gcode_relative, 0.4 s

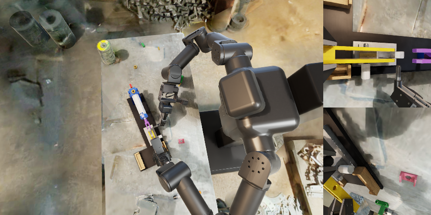R 329 -65 88, 30 73 -61, -21 68 70, 16. L 366 96 100, 13 -45 -88, -96 -29 0, 27. Camera 364 209 1220, -4 -31 -95, -99 12 0

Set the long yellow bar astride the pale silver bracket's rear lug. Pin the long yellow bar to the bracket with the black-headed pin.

T1 G91 G1 X0.0 Y0.0 Z0.0 A0.0 B0.0 C0.0 S0.0
T2 G91 G1 X0.8 Y-2.8 Z0.5 A0.1 B-0.1 C0.0 S0.0
